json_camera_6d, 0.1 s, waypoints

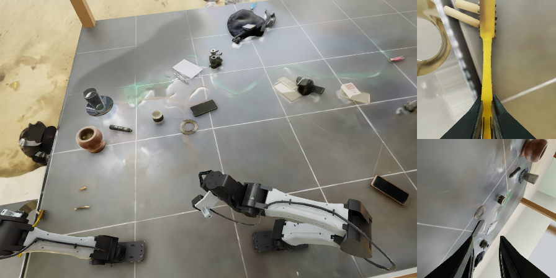R -14 137 798, -52 -20 83, -65 -53 -54, 30. L -709 384 876, 21 27 94, 97 3 -22, 10. Camera 1047, -2 -54 -84
{"right": {"position": [-0.014, 0.137, 0.798], "rotation": [-0.551, 0.821, -0.149, -0.651, -0.534, -0.540], "gripper": 0.030}, "left": {"position": [-0.709, 0.384, 0.876], "rotation": [0.085, -0.963, 0.256, 0.975, 0.028, -0.221], "gripper": 0.010}}

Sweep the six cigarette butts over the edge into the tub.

{"right": {"position": [-0.015, 0.137, 0.797], "rotation": [-0.558, 0.817, -0.144, -0.653, -0.540, -0.531], "gripper": 0.030}, "left": {"position": [-0.711, 0.378, 0.875], "rotation": [0.075, -0.969, 0.237, 0.980, 0.028, -0.195], "gripper": 0.000}}
